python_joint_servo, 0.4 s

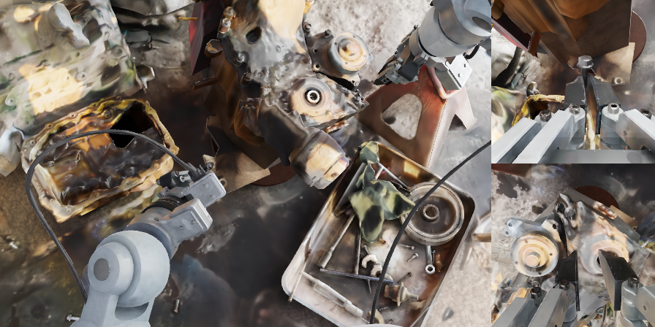R joints -95 -35 38 98 -94 33 26, 492 -372 443, 28 19 -94, -66 75 -4, 20. L joints 58 -76 0 -117 51 39 55, 468 -41 347, 61 -46 -64, -79 -29 -54, 6. Camera 104 6 1195, 38 -13 -92, -33 -94 0
right.servo_j([-1.662, -0.603, 0.665, 1.716, -1.648, 0.571, 0.462])
right.gripper.move(0.020)
left.servo_j([1.009, -1.328, 0.008, -2.048, 0.891, 0.677, 0.960])
left.gripper.move(0.006)

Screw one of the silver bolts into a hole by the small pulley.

right.servo_j([-1.670, -0.748, 0.646, 1.689, -1.792, 0.396, 0.633])
left.servo_j([1.090, -1.503, -0.052, -2.070, 0.863, 0.647, 0.821])
left.gripper.move(0.000)
